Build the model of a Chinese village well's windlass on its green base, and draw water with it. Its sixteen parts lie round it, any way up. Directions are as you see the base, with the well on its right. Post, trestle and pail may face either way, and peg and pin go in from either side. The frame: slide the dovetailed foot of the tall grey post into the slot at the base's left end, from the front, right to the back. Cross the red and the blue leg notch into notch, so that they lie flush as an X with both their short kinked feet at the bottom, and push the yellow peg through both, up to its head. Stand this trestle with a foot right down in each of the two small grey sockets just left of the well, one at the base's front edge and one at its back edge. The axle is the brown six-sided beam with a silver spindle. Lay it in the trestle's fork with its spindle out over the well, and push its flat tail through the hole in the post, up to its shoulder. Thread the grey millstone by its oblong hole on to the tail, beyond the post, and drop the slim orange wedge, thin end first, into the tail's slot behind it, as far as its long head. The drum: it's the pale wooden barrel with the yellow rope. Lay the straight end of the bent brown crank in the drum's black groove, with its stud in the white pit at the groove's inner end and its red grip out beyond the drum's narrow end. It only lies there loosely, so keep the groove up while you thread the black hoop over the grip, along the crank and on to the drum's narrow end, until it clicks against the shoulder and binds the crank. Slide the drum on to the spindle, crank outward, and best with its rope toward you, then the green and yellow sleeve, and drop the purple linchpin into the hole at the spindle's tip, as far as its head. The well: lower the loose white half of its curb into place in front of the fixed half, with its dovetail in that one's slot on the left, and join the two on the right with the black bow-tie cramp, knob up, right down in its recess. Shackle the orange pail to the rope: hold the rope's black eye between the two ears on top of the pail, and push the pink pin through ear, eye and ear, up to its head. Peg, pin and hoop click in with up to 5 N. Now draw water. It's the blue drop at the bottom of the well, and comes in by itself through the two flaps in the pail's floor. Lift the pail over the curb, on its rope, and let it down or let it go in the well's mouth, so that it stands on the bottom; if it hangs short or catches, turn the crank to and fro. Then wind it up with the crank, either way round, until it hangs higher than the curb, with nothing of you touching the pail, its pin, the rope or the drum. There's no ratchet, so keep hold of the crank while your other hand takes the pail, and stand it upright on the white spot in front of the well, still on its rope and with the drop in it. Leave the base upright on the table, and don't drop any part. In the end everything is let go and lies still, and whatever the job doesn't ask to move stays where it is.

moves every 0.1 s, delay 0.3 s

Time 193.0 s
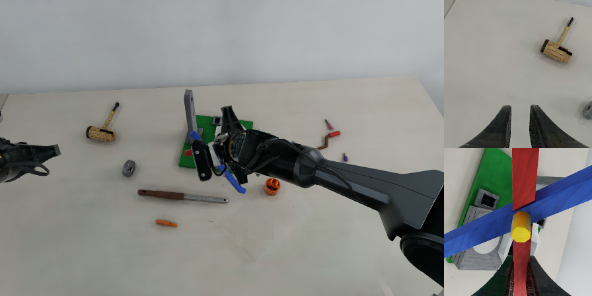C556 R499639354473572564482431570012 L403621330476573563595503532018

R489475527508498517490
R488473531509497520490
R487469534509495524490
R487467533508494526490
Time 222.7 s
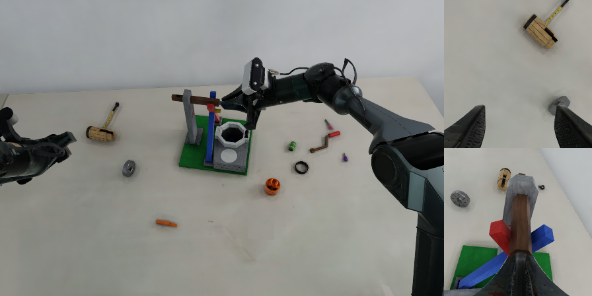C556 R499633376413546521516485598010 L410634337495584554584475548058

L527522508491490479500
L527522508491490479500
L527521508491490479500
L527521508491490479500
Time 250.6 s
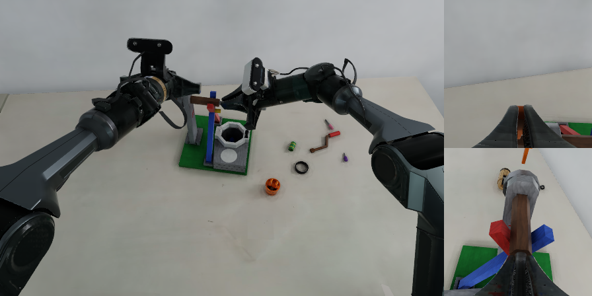C556 R499633377413546521516485598010 L470618382508552585599504488007

L509504497501503498494
L509501497501503498494
L509498497501503498494
L509497497501503498494
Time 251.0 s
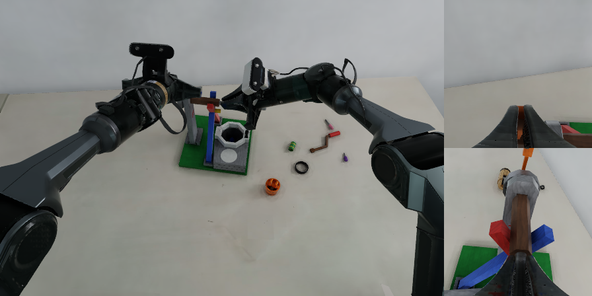C556 R499633377413546521516485598010 L470620382508551585599504488007

L508496497501503499494
L508496497501503499494
L508496497501503499494
L507497498501503499494
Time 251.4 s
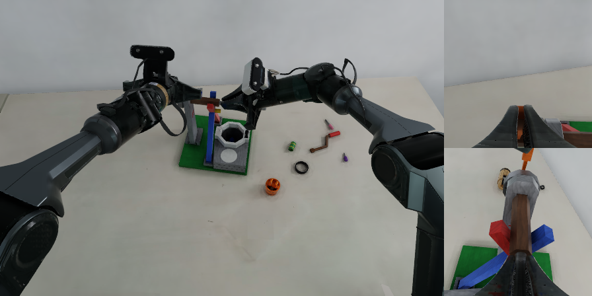C556 R499633377413546521516485598010 L470621382508552585599503488007

L505497498
L502497499
L501497499
L500497500
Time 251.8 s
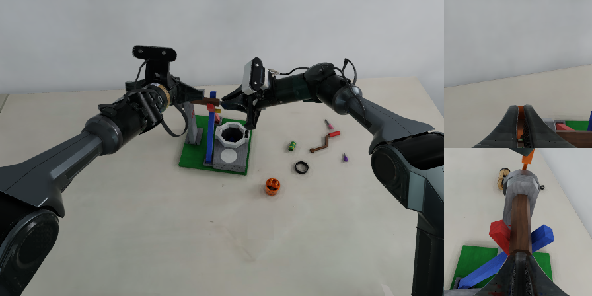C556 R499633377413546521516485598010 L472621381511551585599503486007

L500497500
L500497500
L500497500
L500498500
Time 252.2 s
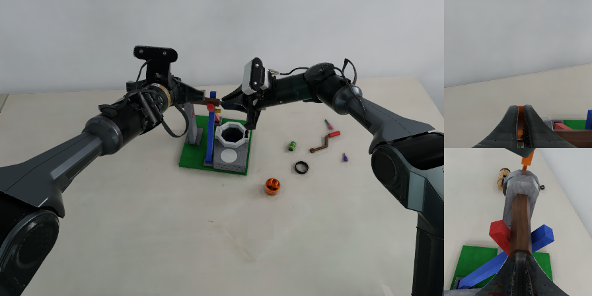C556 R499633377413546521516485598010 L472621381511551585599503485007

hold
hold
hold
L498499499
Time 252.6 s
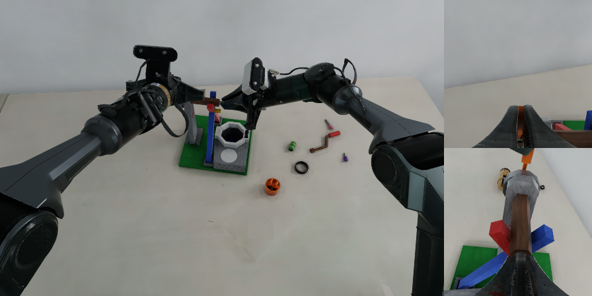C556 R499633377413546521516485598010 L472620381511551585599503485007

L497499499
L497499499
L497501499
L497501500
L498502500
L498501500
L498501500
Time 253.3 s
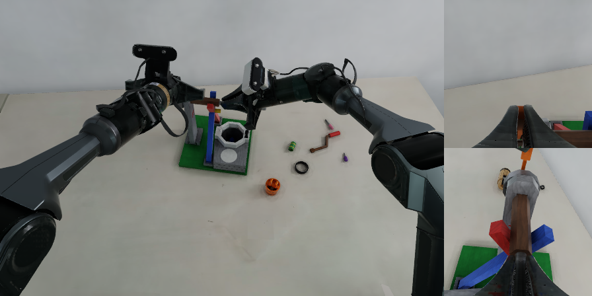C556 R499633377413546521516485598010 L472619381512551586599503485007

L498501500
L499503500
L499505501
L499505501
L499505501
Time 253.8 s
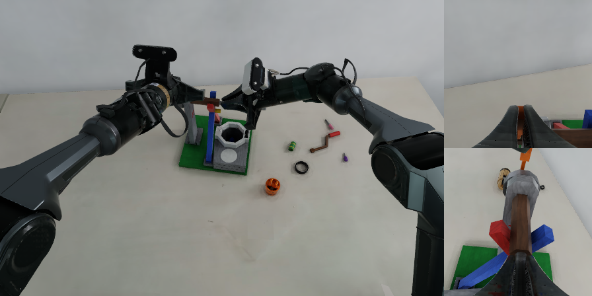C556 R499633377413546521516485598010 L472620380512551585599503485007

L499507501
L499507501
L499509501
L500511501
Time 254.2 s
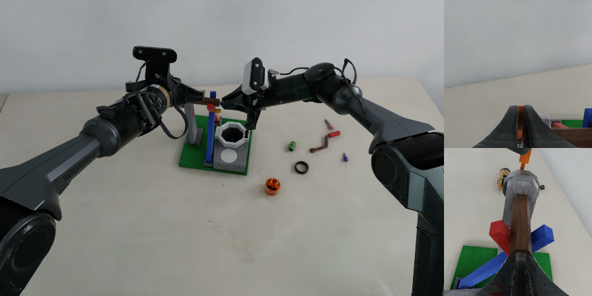C556 R499633377413546521516485598010 L472620380512550586599502484007

L500513502
L500515502
L500516501
L500518501
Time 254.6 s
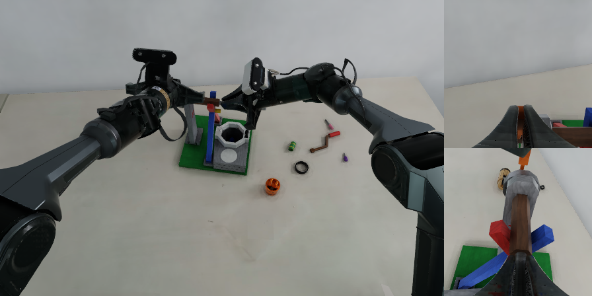C556 R499633377413546521516485598010 L472621380512549586599502485007

L500521501
L499521501
L499517500
L499515500
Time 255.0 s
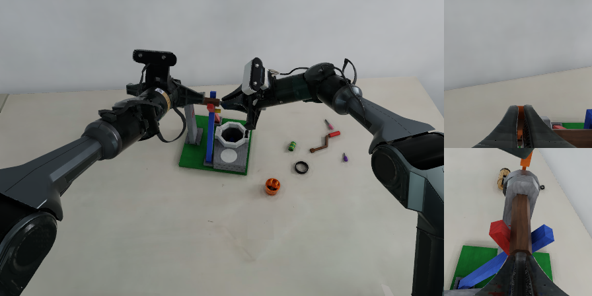C556 R499633377413546521516485598010 L472622381513548587599502485007

L500515500
L499515500497499501494
L499515500497499501494
L499514500
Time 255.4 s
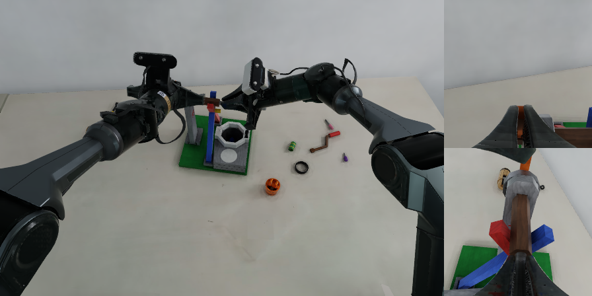C556 R499633377413546521516485598010 L472623381513548587599502485007

L499511500
L499505500
hold
hold
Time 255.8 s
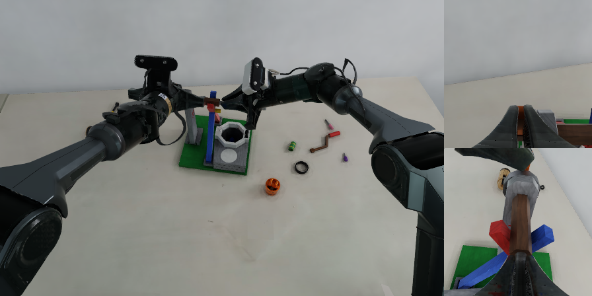C556 R499633377413546521516486598010 L472626381512550586599502485007

hold
R500500500499500500514 L500500500500500500514
R500500500499500500512 L500500500500500500509
R500500500499500500508 L500500500500500500505
hold
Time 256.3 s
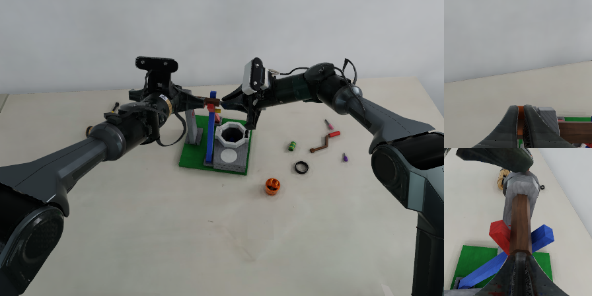C556 R499633377413546521516486598011 L472626381512550586599502485008

R500502499
R500502499
R500502499
R510496497 L498493492
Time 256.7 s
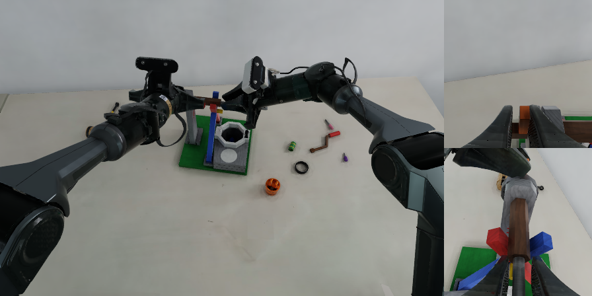C556 R499633377413545521516486598020 L472627381512550586599502485016

R520491494 L496487485
R528482492 L489480485500497500500
R533475491 L483472490501494499500
R536474493495505497500 L470473499499488496500
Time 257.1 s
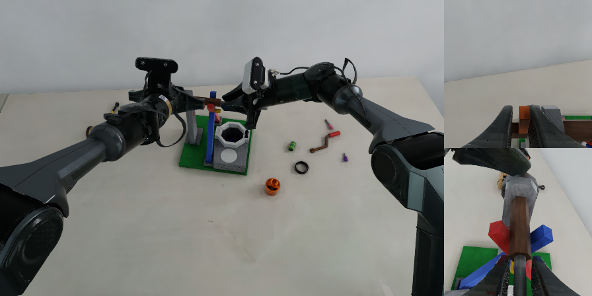C556 R500633376413546520516487598020 L472627380512551585599502485016

R538477495489509496500 L461478505496483494500
R536489498484513494500 L455486511494480492533
R533498501483514494500 L453491515494479491533
R522500502488511496500 L467492512497486493519
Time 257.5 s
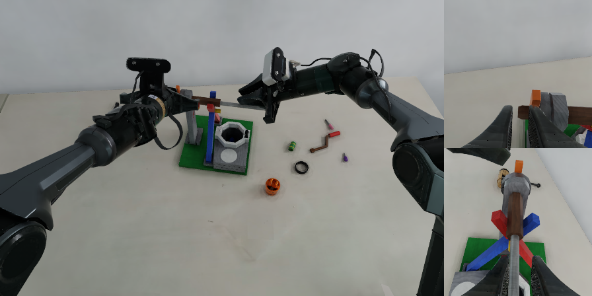C556 R512625375415548522520491598020 L466624376505555583600500494016

R521502503489511496500 L468498512496487493500
R522502505489513496500 L466502513495485493500
R518500504491511497500 L472499512497488494500
R521501505491513496500 L469502510496486493500
